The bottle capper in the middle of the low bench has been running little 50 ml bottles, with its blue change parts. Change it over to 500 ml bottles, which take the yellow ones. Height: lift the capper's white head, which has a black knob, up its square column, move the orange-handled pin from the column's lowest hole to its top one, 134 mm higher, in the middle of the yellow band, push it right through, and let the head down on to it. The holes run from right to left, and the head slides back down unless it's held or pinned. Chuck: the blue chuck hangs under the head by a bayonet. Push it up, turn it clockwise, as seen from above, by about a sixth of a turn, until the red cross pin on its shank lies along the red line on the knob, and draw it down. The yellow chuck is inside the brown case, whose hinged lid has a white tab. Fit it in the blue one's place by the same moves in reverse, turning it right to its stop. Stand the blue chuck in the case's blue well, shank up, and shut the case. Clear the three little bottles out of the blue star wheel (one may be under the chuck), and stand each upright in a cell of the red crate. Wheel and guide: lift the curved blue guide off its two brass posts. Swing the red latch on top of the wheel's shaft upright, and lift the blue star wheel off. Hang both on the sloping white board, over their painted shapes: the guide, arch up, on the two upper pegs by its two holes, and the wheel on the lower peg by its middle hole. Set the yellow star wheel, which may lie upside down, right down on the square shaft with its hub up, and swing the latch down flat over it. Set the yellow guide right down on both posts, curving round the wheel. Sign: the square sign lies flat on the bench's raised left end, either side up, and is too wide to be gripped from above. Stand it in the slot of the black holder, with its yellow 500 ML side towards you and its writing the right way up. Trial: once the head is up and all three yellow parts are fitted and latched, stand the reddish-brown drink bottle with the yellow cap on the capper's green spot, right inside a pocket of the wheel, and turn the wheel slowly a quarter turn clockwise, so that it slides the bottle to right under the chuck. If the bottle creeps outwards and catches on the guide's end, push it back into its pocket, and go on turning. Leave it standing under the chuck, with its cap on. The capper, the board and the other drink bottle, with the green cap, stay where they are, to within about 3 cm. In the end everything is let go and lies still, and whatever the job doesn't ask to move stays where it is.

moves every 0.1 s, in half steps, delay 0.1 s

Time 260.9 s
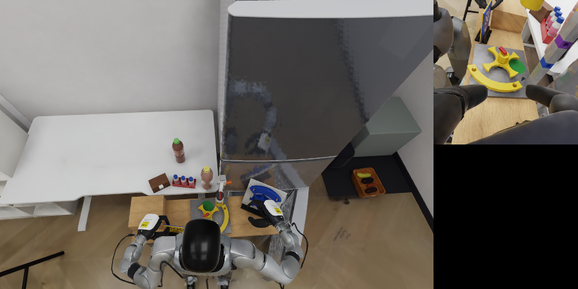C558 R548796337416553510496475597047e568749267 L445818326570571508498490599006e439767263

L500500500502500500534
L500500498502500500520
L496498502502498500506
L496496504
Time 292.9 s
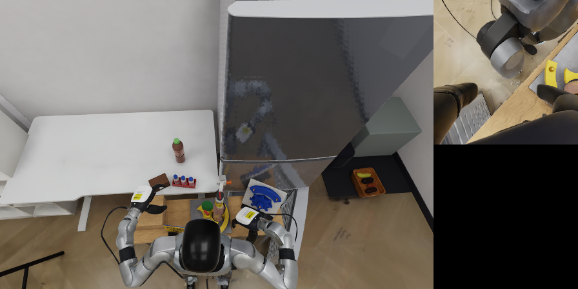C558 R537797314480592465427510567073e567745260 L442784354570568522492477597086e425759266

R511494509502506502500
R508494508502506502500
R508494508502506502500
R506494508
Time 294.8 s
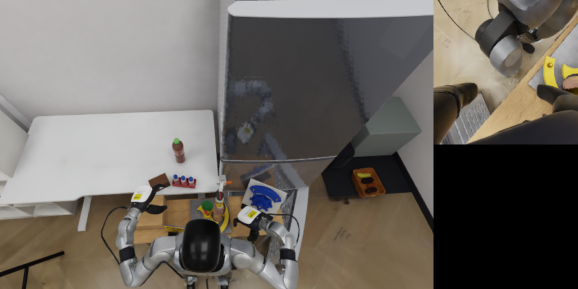C558 R539797315478592467428508569073e567745260 L442784354570568522492477597086e425759266

done
